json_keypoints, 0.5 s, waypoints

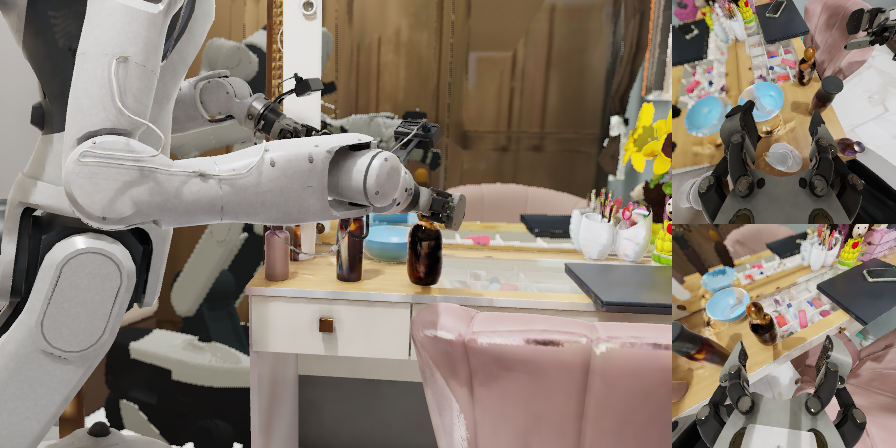R 456 -199 160, 80 50 -32, 52 -86 -5, 100. L 381 104 228, 68 -59 -44, -68 -73 -6, 68. Camera -98 -1087 345, 38 90 -20, 92 -39 1
{"right": {"points": [359.6, -258.8, 198.1, 425.0, -147.2, 162.6, 486.9, -249.9, 156.8]}, "left": {"points": [300.1, 174.2, 281.4, 351.6, 71.4, 225.5, 411.3, 136.2, 230.8]}}

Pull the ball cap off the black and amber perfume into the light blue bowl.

{"right": {"points": [373.6, -253.9, 134.0, 413.8, -127.3, 115.3, 498.9, -211.4, 112.0]}, "left": {"points": [417.0, 77.8, 267.6, 422.2, -30.3, 199.7, 501.3, 7.5, 202.2]}}
